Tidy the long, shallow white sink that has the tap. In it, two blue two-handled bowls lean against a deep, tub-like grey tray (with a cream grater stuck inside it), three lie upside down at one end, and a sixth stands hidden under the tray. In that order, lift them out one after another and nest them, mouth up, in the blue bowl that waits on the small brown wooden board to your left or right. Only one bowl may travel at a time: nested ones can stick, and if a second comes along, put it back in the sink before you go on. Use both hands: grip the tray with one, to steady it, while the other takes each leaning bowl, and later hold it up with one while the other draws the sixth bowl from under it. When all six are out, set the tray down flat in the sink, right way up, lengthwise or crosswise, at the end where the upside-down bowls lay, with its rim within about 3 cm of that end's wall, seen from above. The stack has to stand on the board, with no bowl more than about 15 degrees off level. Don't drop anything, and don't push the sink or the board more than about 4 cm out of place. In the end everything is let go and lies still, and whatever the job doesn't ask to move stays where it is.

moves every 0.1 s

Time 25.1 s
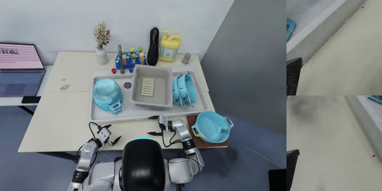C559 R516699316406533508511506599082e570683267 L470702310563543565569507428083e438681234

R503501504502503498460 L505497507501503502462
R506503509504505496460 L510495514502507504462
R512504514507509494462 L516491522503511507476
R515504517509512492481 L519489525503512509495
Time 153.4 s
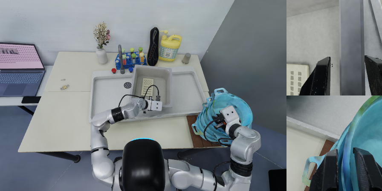C559 R588649311483565574590480539019e585642245 L525684342557575534491547412023e461650303

R501489497502500500516 L500500500500500500470
R503481495506500499500 L499501500499500500485
R505473492512501501500 L499500500499500500485
R506467490517501503500 L499500500499500500485
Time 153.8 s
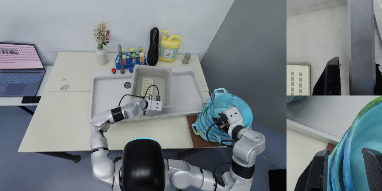C559 R588645310481562576590480539027e585641244 L525684342557575534491547412015e461650303

R505471493516501503500 L500497499
R503478496512500501500 L500493499
R501487498506500500500 L501482497500498500490
R501492499503500499500 L502471497500497500490
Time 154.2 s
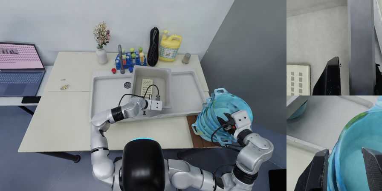C559 R589638308479550584591478535027e585643243 L525683341556577533491544411015e461649303

R501495500 L507461492502492500490
R501496501e498496495 L513454488504489498490
R500497501e498496495 L513462491506491497490
R499495501 L499464492506491497490
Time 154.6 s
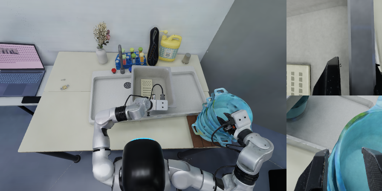C559 R589637308479551584591478536027e585642242 L527673336550579536500542409015e466642303

R500495500503500499500 L486463493505489498490
R502498500 L488465494506491498490
R502500500 L481469498506495497490
L472475500506498497490
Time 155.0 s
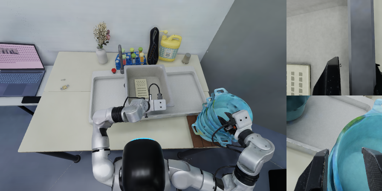C559 R590636308480549585591476535027e585642242 L520666332546579540508542409015e463639303

L468477501506499498490
L473482500506500498490
L479485498505502498490
L482487499505502498490e475489488
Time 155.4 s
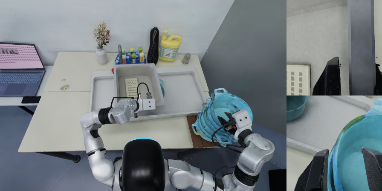C559 R590636308480549585591477535027e585642241 L508664331545579541509542410015e453637300

L486486501506502497490e478488488
L491488502506501498490
L495489502506502498490
Re498497496 L499488504506501498490
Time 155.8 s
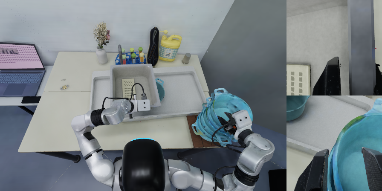C559 R590636308480549585591477535027e585642241 L503663330546579541508542410015e447635296

Re498496496 L497487505506500498490
L496489505506500498490
R499497500 L494489505506500498490
L495488505506501497490e490493491
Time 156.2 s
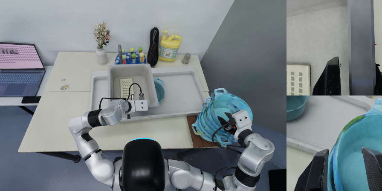C559 R590636308480549585591476535027e584641240 L501663329546579541509542410015e445635295

L496488505506501498490e491492491
L499489506506500498490
L503489506506500498490
L504488506506500498490
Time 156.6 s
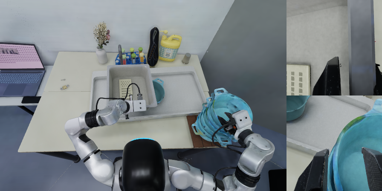C559 R590636308480549585591477535027e584641240 L499663329546579540508541409015e443634293

L503488507506500498490
L503488507506500498490
L503488507506500498490
L502489507506500498490
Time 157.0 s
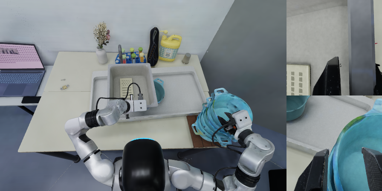C559 R590636308480549585591477535027e584641240 L500662330547578542508544410015e443633293

L501492506504499498490
L500496503
L500498501
hold
